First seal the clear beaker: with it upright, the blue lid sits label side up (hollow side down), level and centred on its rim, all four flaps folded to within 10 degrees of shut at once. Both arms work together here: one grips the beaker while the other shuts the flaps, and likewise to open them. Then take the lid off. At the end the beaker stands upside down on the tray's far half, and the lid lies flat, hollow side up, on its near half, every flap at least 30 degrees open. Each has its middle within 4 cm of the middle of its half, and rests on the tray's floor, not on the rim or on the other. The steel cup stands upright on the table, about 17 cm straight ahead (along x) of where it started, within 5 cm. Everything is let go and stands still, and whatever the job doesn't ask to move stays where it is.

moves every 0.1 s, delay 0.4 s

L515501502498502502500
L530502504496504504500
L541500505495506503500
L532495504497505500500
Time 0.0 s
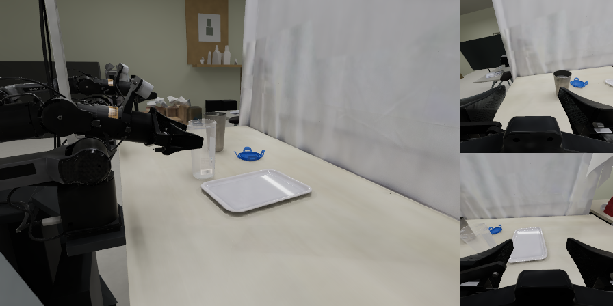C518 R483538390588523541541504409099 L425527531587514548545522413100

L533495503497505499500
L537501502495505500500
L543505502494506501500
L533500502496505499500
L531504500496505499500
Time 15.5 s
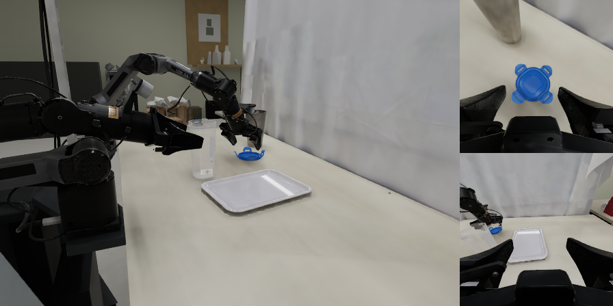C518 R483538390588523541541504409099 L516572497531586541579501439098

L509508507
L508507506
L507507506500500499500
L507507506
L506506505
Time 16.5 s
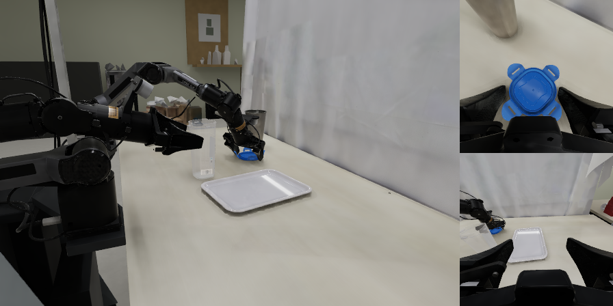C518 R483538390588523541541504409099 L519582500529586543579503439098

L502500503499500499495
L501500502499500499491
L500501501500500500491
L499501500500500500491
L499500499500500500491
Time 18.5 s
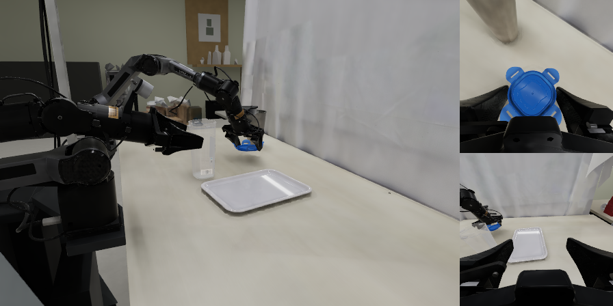C518 R483538390588523541541504409099 L518572498532588534579494440088

R523449535497491517500 L481450478475498494500
R525456541499491518500 L480449477475498493500
R525461545500490518500 L479450477474498493500
R520465549503488517500 L479450476474498493500
R516466552505487516500 L479450476474498493500
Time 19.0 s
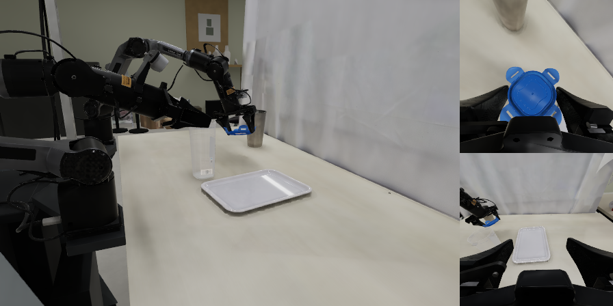C518 R486526395582536545546506411099 L510556493533594511582478447088

R507466553508485514500 L478450476475498492500
R501466552510484513500 L478450476475498492500
R492466548512483511500 L478449476475498491500
R485465544514482510500 L478448477474498491500
R478466538514482508500 L478448477474498490500
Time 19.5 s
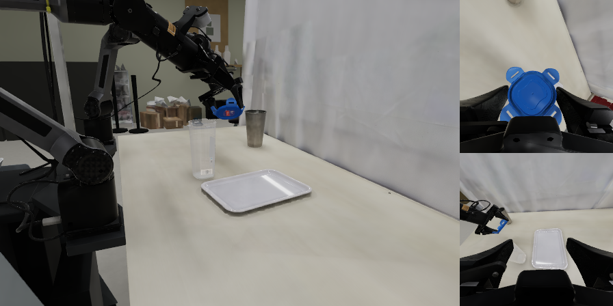C518 R495510414564552557555521419099 L500538484539590482582457463088

R474465534515481506500 L479448478474497490500
R471466529516482505500 L479447478475497490500
R468467526517482505500 L479447479475497490500
R468470521516483504500 L479449481476497490500
R468472517515483503500 L480451483477498491500
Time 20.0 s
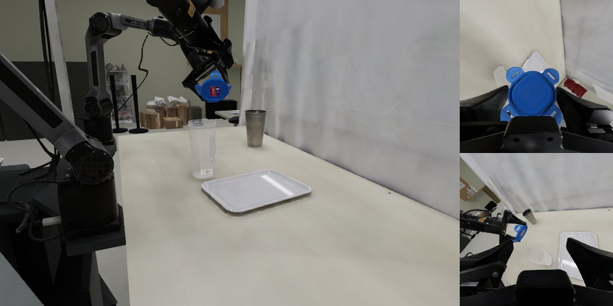C518 R492497432541548578566543439099 L489519475548575455579440484088

R475479512512487502500 L486461488482498492500
R476481509512487502500 L486461489483498492500
R474481508513487503500 L484459490481498492500
R477486506511489502500 L486464491484498493500
R478488506511490503500 L485462492483498493500
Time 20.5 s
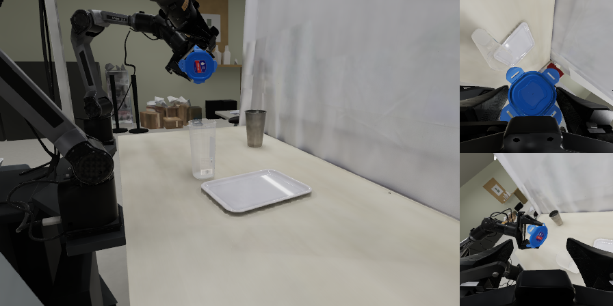C518 R480485441519531593574558466099 L479502467556553436573432508088

R479490505510491503500 L485464493484498493500
R479490505510491503500 L485465493484498493500
R483493504507493501500 L491473495489499495500
R487495505505494500500 L492477495490499495500
R491496507504496500500 L492479496491500496500
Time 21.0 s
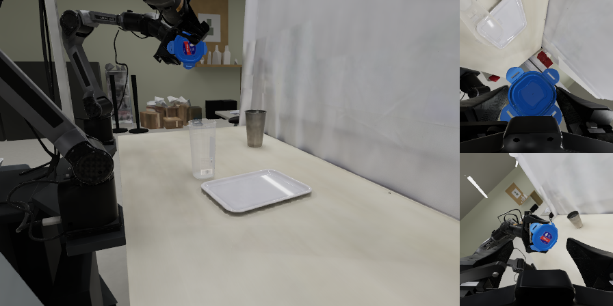C518 R472479445505517598574565485099 L472490464561534429568431525088

R493497507503497501500 L491479496491500496500
R495499507502498501500 L492480496492500496500
R499500507502499501500 L493482496493500496500
R500501507 L494483496494500496500
R501501507501499501500 L494483497494500496500
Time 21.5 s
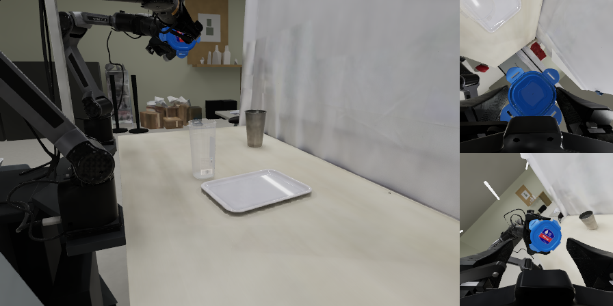C518 R467477447498509600574567496099 L468483462564521426564433536088

R501502507 L494483497494500496500
R501501506501499501500 L495485497495500496500
R501500504 L497488498496500497500
R501500503 L498490499498500497500
R502501502 L499491499
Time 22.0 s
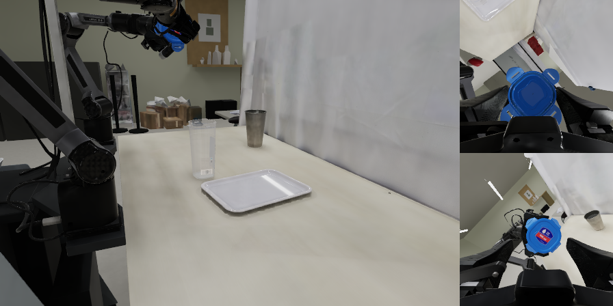C518 R465476449495507600573568499099 L466479461565514425563434542088

R502501502 L499491499
R502501502 L499492499
R502501502 L499492499
R501501501 L500494499
L500495499
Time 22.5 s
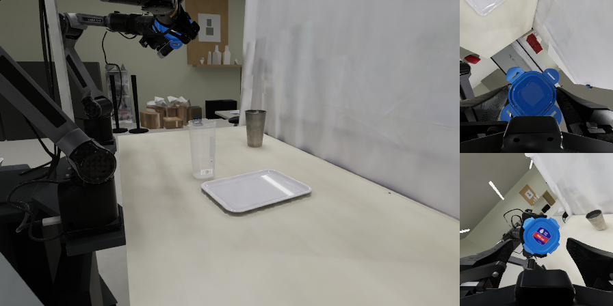C518 R464476450494506600573568500099 L465478461565512425562435544088

L500496500
L500498500
hold
hold
hold
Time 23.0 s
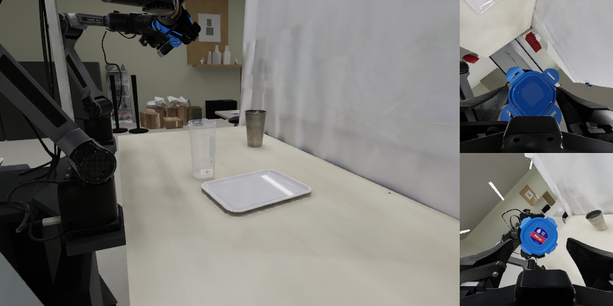C518 R465477450495506600573568500099 L465476461565510425561434544088

R500500508
R500499514
R500498517
R501496515502500500500
R501494512
R500494510
R500494510
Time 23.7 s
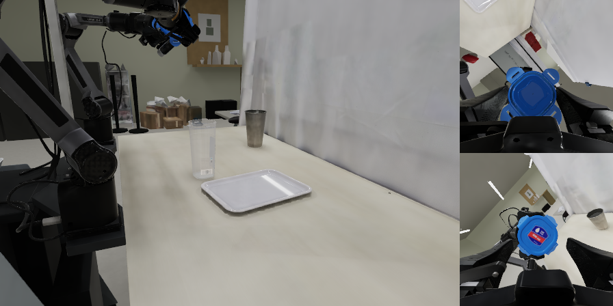C518 R464478453494507600572569500099 L465476461565510425561434544088

R500494509
R500494509
R500494507
R500494504
R501494501
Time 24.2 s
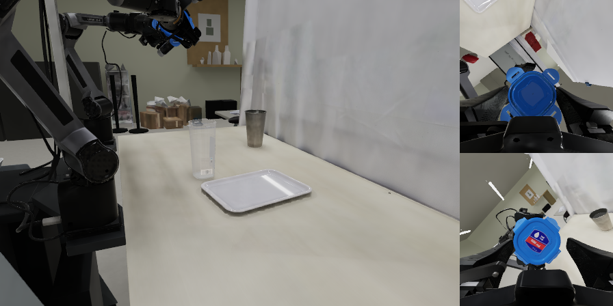C518 R464478458494506600572570500099 L465476461565510425561434544088

R500493500
R500493500
R500495500501500499495
R500498500500500499495
R500500500500500500491
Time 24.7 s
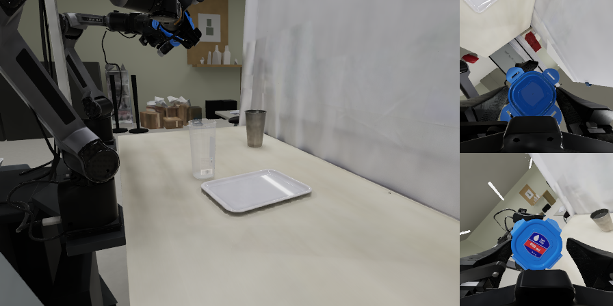C518 R464478460494506600572570500099 L465476461565510425561434544088

R500500500500500500491
R500500500500500500491
R500500500500500500491
R500501500500500500495
R500500500500500500495
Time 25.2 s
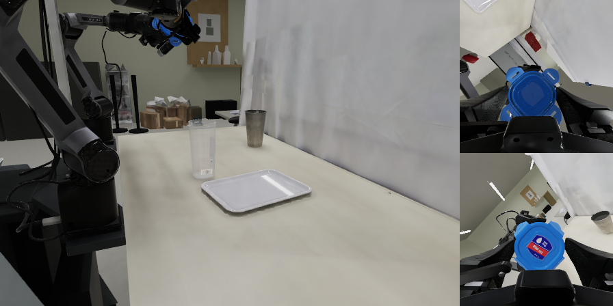C518 R464477460494505600572569501090 L465476461565510425561434544088

R500500500500500500495
R500501500500500500505
hold
hold
L500500500500500500514
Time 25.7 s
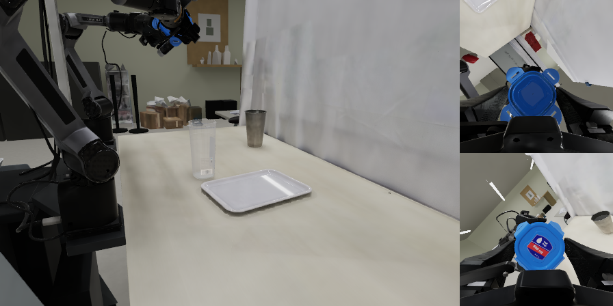C518 R464476460494505600572569501088 L465476461565509425560434544088

L500500500500500500512
L500500500500500500508
hold
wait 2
L490501511502500500500
L480502522505500500500
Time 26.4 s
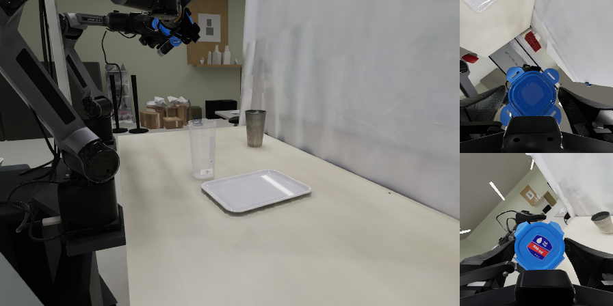C518 R464476460494505600573569501088 L465476461565509425560434544098

L480504520505500501500
R504506489493500495500 L483512513511501502500
R508513477487499490500 L488519509516501502500
R511520473482498488500 L492523510522500501500
R508523473480497487500 L497523511524499500500
R508526479479497489500 L501523513525497499500
R509530483478498490500 L503525516525495498500
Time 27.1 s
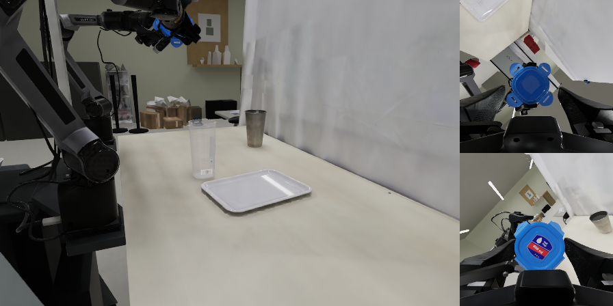C518 R466478459495508600574567498088 L459475467567513427558429540098

R512534489478498491500 L506525518525494497500
R515538493477498491500 L510524522525493496500
R517540497477498491500 L513525524525492495500
R516540500477498491500 L514525525525492493500
R513540504478497491500 L515527524525493492500
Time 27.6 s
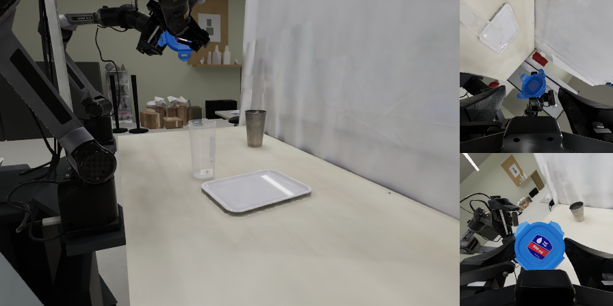C518 R471490450494539592584552483088 L458484472569537438556418514098

R513539507478496490500 L515530524524494492500
R513539509479496489500 L515532523524495491500
R513538511480496488500 L515533521525496491500
R512538511481496487500 L514534518526498490500
R512537511481496487500 L513535517526500489500
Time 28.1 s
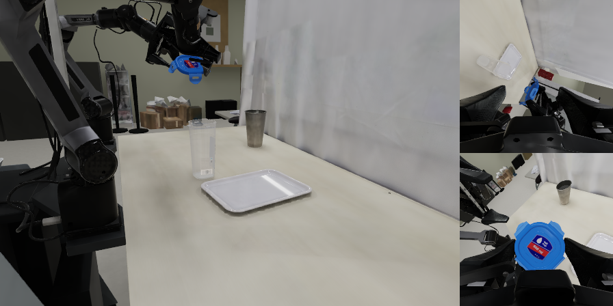C518 R476506450496564577589537474088 L462493480577547456549413492098

R512536508481497487500 L511537514525502489500
R512535506482498487500 L510539511525504490500
R511532503485499489500 L507539507525505490500
R511529502488500490500 L505538506525507489500
R509517502493501493500 L502536503525508489500
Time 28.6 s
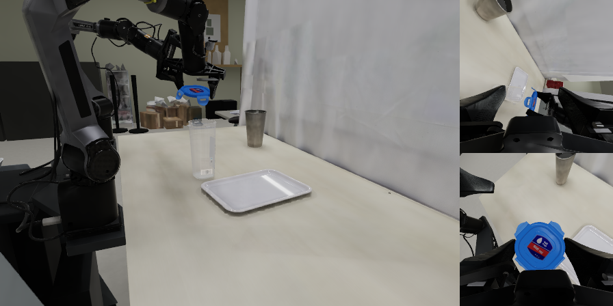C518 R479523453500584554596516475088 L466505488584548475538414465098

R506508501497501496500 L500534501524510489500
R505501500 L498531498524512490500
R504498500 L497529495523513490500
R504498500 L495527493521514490500
R504498500 L494525492521514489500
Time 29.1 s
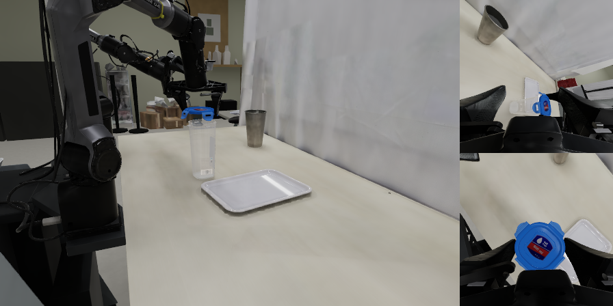C518 R481535454508592538597501477088 L468520491589542483523426437098

R503498500 L493522489520516489500
R502499500 L493519487520517489500
L493516484518519490500
L493515482517520490500
L493514480515521491500
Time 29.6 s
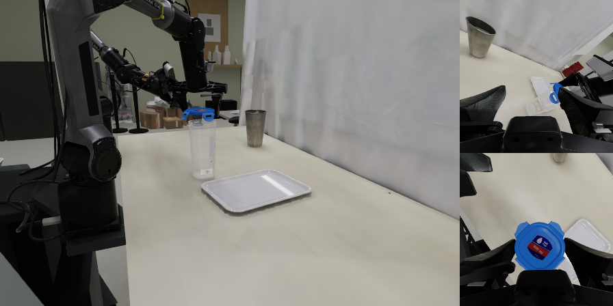C518 R482536454509592537597500476088 L466530489591535478501446416098

L493512478514522491500
L494511478512523491500
L494511478511523492500
L496510480510524492500
L498507482510525492500
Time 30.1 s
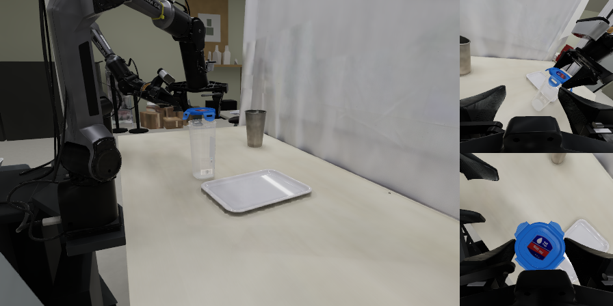C518 R482536454510592537597499476088 L464535484589529464473469409098

L499508487510525493500
L499510490510525494500
L497509494506518497500
L496509497505515498500
L497510499504513499500
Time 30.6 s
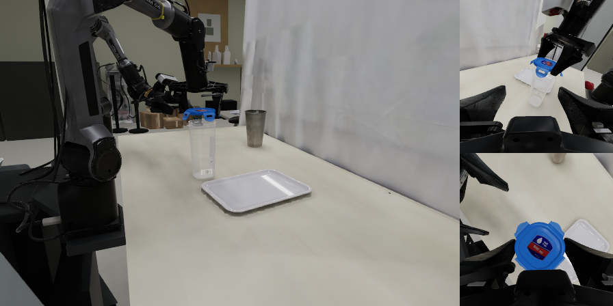C518 R482536454510592537597499476088 L463538477577526442443488418098

L498510501505514499500
L498510501505512499500
L496507500502508500500
L496506498500505501500
L496504498499503502500
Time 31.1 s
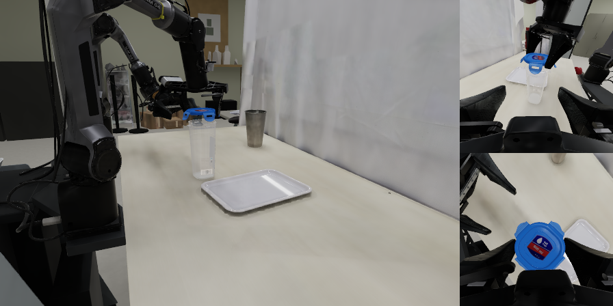C518 R482536454510592537597499476088 L464540477564529429426500433098

L497503498499502502500
L497503498
L497503499
L497503499
L498502499
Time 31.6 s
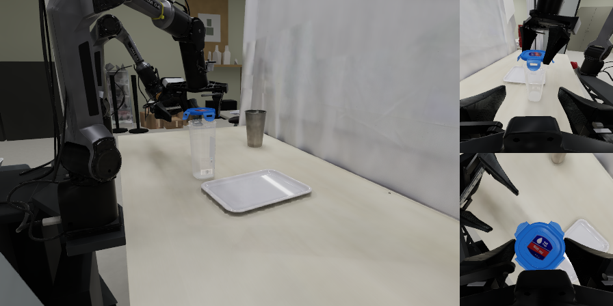C518 R482536454510592537597499476088 L464542477559530425421504439098

hold
hold
hold
hold
R501504500500501500500
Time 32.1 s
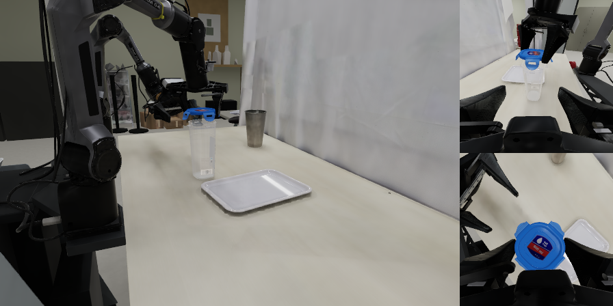C518 R482536454510592537597499476088 L464542477558531425420503440098

R501507499500502500500
R501509499500503500500
R501507499
R501507500
R500507500500501500500
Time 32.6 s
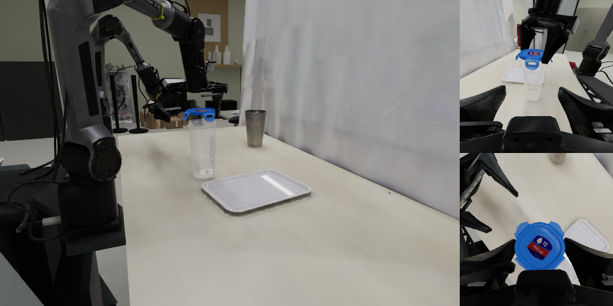C518 R482536454510592537597499475088 L464542477558531424420502440098

R500509500500502500500
R500507500
R500504500
R500502501
hold
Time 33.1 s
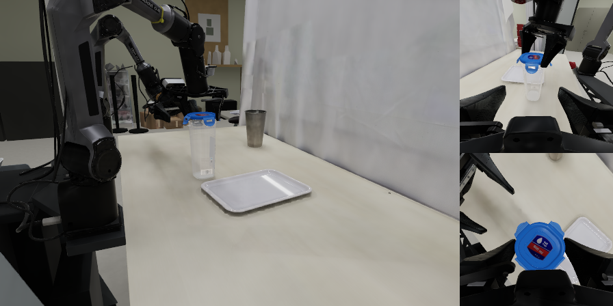C518 R482539454511592537596499473088 L464542477558531424420502440098

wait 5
R500503500
R500504500
R500505500
R500506500
R500506500
R500506499
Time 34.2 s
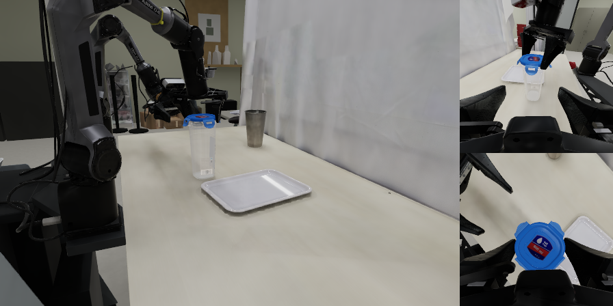C518 R482540454512592537596499471088 L464542477558531424420502440098

R500506499
R500506499
R500506500
R500506500
R500505499
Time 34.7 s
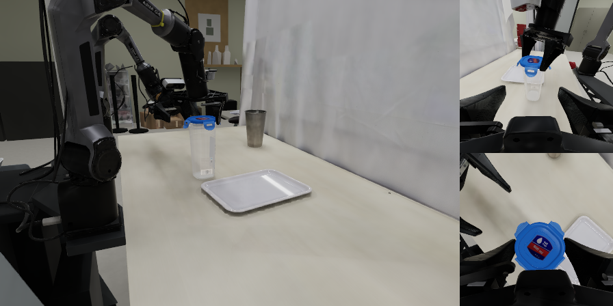C518 R483542454512592537596499471088 L464542477558531424420502440099

R500504499
R499503499500500500514
R499503499500500500512
R499503499499500500508
R499502499
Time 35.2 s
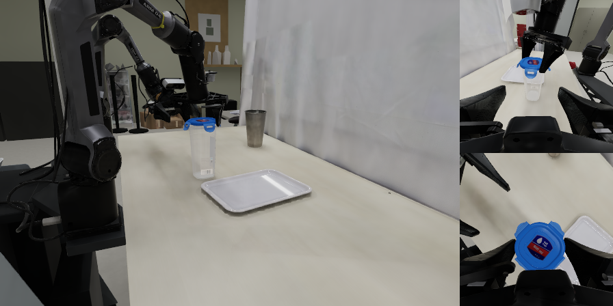C518 R483543454512592537596499471088 L464542477558531424420502440099

R499501499
hold
hold
hold
hold
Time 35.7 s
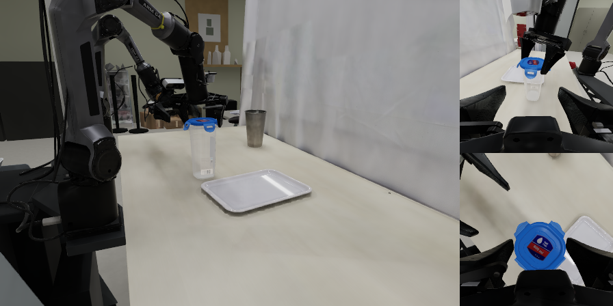C518 R483543454513592537596498471098 L464542477558531424420502440099

hold
R491485495503499502500
R482469491506498503500
R471465494511498505500
R462468499514497506500
R465479503513497506500
R464487507515498506500
R462489511518499506500
R466491511518499505500
